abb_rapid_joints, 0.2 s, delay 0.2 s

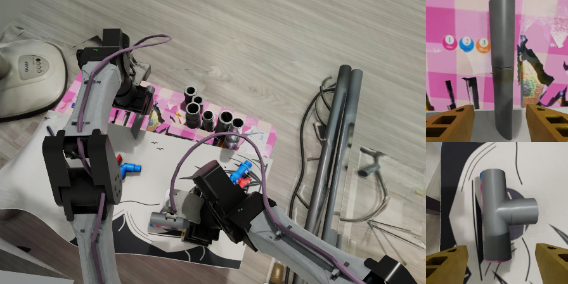R joints 43 93 51 -21 -20 -35, 223 78 73, 8 55 -83, 99 -13 1, 59. L joints 5 139 124 -66 3 16, 510 244 65, 17 -4 -98, -21 -98 0, 45. Camera 63 29 828, 42 1 -91, 4 -100 1
T_ROB_R: MoveAbsJ [43.2,92.5,51.0,-21.1,-20.3,-34.6], vmax, fine, tool0;
T_ROB_R: g_MoveTo 58.8;
T_ROB_L: MoveAbsJ [4.8,138.9,124.2,-65.6,3.2,16.3], vmax, fine, tool0;
T_ROB_L: g_MoveTo 44.9;

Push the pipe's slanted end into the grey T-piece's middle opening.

T_ROB_R: MoveAbsJ [43.4,93.5,50.2,-19.9,-21.9,-35.5], vmax, fine, tool0;
T_ROB_R: g_MoveTo 58.0;
T_ROB_L: MoveAbsJ [4.5,139.9,124.7,-66.3,2.8,15.7], vmax, fine, tool0;
T_ROB_L: g_MoveTo 43.6;
